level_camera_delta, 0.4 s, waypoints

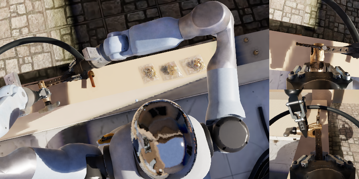R -285 1318 307, -75 60 -27, -33 2 94, 17. L -352 1316 242, 12 97 23, 92 -20 34, 36. Camera 1396, 0 98 20, 100 0 0

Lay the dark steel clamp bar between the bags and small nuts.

R501500500501500501483 L531500510500501500464
